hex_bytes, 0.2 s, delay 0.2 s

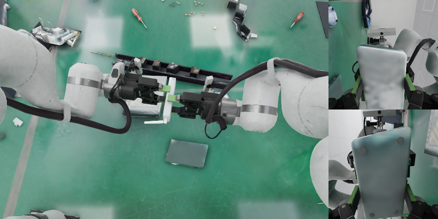R 14 651 333, -99 0 15, 0 100 0, 79. L 16 653 369, 99 1 -16, 1 -100 0, 73. Camera 851, 0 90 43, 100 0 0

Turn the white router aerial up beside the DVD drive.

8008008008008008000008047FD800800800800A45
